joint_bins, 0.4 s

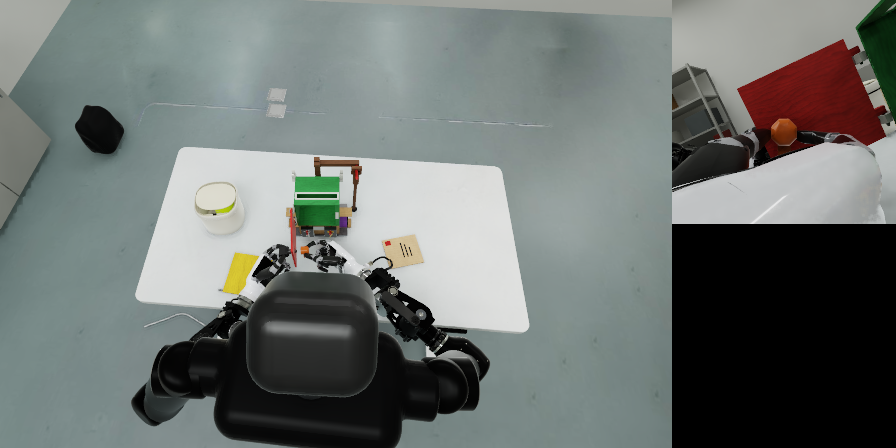R joints 18 -11 41 102 -51 -9 -18, 356 60 105, 8 96 28, 91 5 -42, 20, tips -25 136 200, -32 174 214, -39 127 163, -60 130 156, -82 134 150. L joints 13 12 -60 -91 37 -7 -21, 349 123 104, 38 -61 69, 91 9 -41, 33, tips 28 112 189, 30 181 200, 37 127 148, 58 132 141, 79 136 135. Camera -81 -48 1099, 47 2 -88, 4 -100 -1

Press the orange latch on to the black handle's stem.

128 128 128 128 128 128 128 5 128 128 128 128 128 128 128 128 128 128 128 128 128 128 128 127 126 130 128 130 131 128 45 128 128 128 128 128 128 128 128 128 128 128 128 128 128 128
